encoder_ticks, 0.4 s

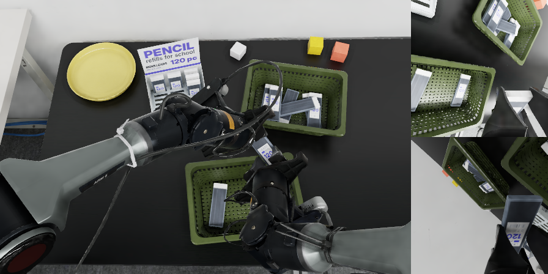R joints 73 98 -39 -72 57 -89, 254 -102 184, 80 -14 -58, -29 76 -58, 31. L joints -47 105 -72 -17 28 -60, 293 -73 202, 27 -52 -81, 28 -77 58, 31. Camera -3 0 847, 42 2 -91, -2 -100 -4
2880,3158,1606,1224,2692,1032,31,1510,3247,1227,1857,2366,1369,31

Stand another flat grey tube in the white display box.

2883,3160,1602,1228,2695,1038,46,1510,3247,1227,1852,2368,1365,22
